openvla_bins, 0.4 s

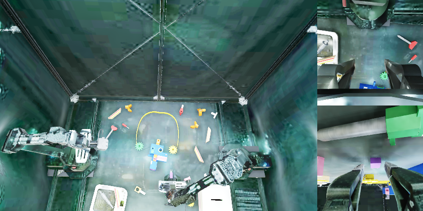R 78 413 1146, 1 -21 98, -100 -2 0, 29. L -334 218 954, 6 43 90, -1 -90 43, 52. Camera 1231, 2 -44 -90

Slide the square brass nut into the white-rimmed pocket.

112 134 105 111 130 99 168 128 128 128 128 128 128 253
